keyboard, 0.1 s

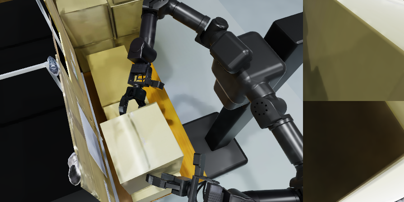R -98 908 404, -22 36 -90, -54 -82 -20, 103. L -2 902 177, -82 44 35, 53 82 20, 103. Camera 1356, 0 87 49, 100 0 0

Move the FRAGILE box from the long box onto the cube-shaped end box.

R> d4 f4 s13 q1 L> d3 f5 s14 l1
